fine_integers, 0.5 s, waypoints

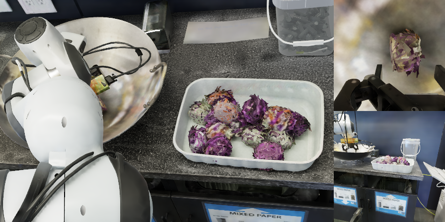R 763 331 96, 27 11 -95, -58 81 -7, 78. Camera 158 -196 873, 56 29 -78, 20 -96 -21
76346,33099,9573,-8775,27022,358,7842

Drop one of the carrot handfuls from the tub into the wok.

75904,29333,16389,-7526,27568,344,7837
